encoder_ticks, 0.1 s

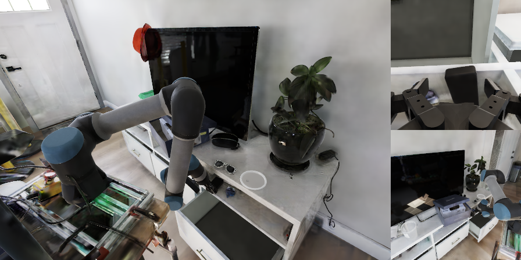R joints -236 -14 119 -215 -77 149, 430 -296 -152, 37 -15 -92, 38 93 0, 85. Camera -222 -631 678, 73 44 -52, 47 -88 -8
-635,1887,3402,-398,1172,3741,85

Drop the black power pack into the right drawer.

-634,1891,3402,-402,1174,3739,85
